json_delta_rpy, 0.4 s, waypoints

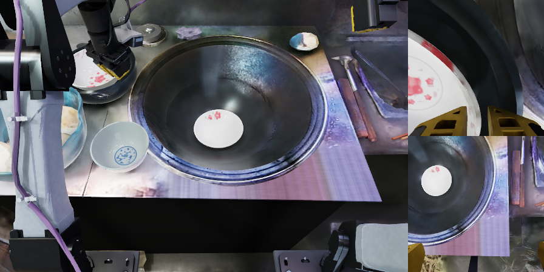R 272 -270 327, 49 1 -87, 0 -100 -1, 93. L 467 232 67, 1 1 -100, -51 -86 -2, 12. Camera -64 0 544, 57 1 -82, 0 -100 -1

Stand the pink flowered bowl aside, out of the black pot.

{"right": {"position": {"x": -0.1, "y": 0.1, "z": 0.1}}, "left": {"position": {"x": 1.3, "y": 3.9, "z": -3.2}, "rotation": {"roll": -0.1, "pitch": 0.5, "yaw": -0.4}, "grip": 0.00}}
